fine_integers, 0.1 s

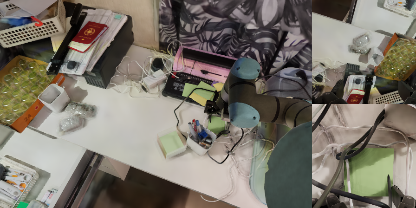R 544 -260 14, -1 0 -100, 22 98 0, 75. L 380 369 438, 49 1 -87, 1 100 2, 88. Camera 158 -2 762, 52 1 -86, 1 -100 0
54369,-25982,1437,-3500,-31168,59,7497,37997,36866,43758,151,26247,217,8759

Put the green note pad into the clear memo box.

54359,-25867,5927,-4768,-32211,838,6448,37997,36865,43762,151,26246,217,8760
